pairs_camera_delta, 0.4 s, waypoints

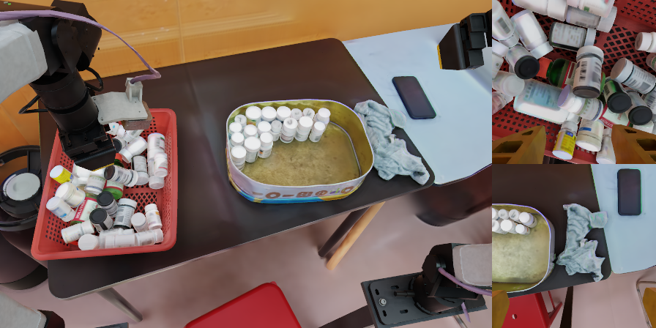R 341 -156 509, -14 7 99, 98 -11 15, 94. L -248 -27 579, -6 47 88, 44 80 -40, 46. Camera 640, 8 -52 -85

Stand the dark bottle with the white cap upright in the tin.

L: position x=+11 y=+10 z=+21 rotation rx=-4.5 ry=+3.2 rz=+8.9 grip=-1
